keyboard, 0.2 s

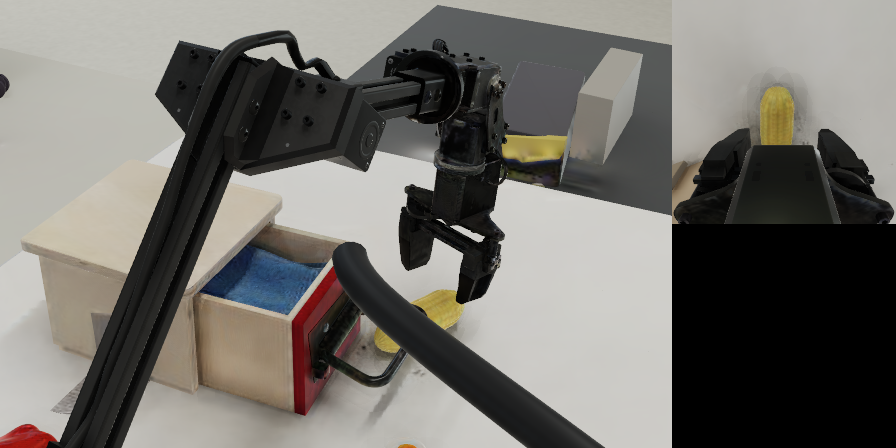R 88 458 652, -7 100 -6, 66 0 -75, 56. Camera 525, 0 54 84, 100 0 0

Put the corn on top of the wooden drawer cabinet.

> a1 r1 s1
